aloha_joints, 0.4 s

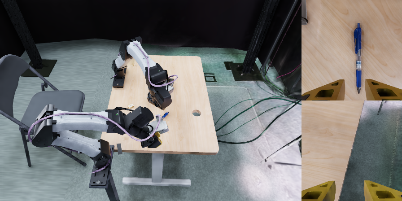R joints 14 49 32 -29 0 0, 257 -244 140, 67 17 -72, 25 -97 -1, 29. L joints -58 132 124 -87 -15 -113, 263 -27 114, 17 22 -96, 81 -58 1, 21. Camera 241 -775 953, -2 68 -73, 100 4 0
[-1.014, 2.306, 2.160, -1.524, -0.268, -1.974, 0.22, 0.252, 0.863, 0.563, -0.508, 0.002, 0.007, 0.31]

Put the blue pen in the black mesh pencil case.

[-1.046, 2.439, 2.294, -1.588, -0.296, -2.029, 0.21, 0.252, 0.863, 0.563, -0.507, 0.002, 0.007, 0.31]
